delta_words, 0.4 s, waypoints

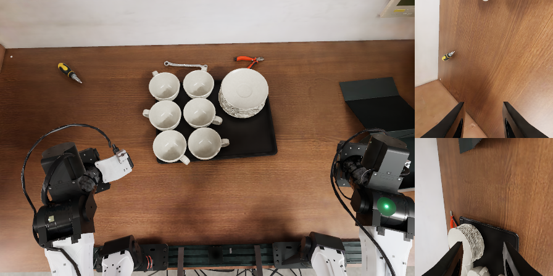R 326 678 217, 14 74 66, 0 66 -75, 36. L -290 679 201, -18 74 64, 28 66 -69, 36. Camera 920, -1 94 35, 100 1 0

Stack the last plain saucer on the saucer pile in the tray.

done
